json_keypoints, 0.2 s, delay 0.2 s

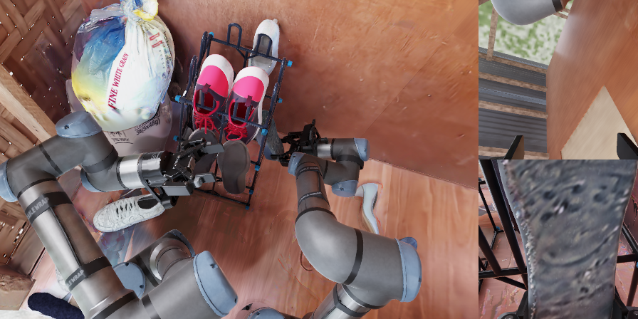R 584 -100 162, 1 83 -55, 100 -5 -6, 69. L 272 38 611, 24 -88 42, 93 8 -36, 87. Camera 3 -14 1227, 42 2 -91, 28 -95 11
{"right": {"points": [583.4, -200.0, 228.8, 539.4, -98.0, 165.1, 628.6, -102.4, 159.3]}, "left": {"points": [243.4, 143.5, 560.4, 321.8, 42.9, 591.7, 222.5, 34.0, 629.7]}}

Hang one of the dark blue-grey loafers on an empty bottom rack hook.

{"right": {"points": [571.3, -210.4, 184.8, 556.6, -101.8, 130.1, 605.4, -107.1, 128.5]}, "left": {"points": [243.2, 143.5, 560.5, 322.1, 43.0, 591.5, 222.1, 33.8, 629.9]}}
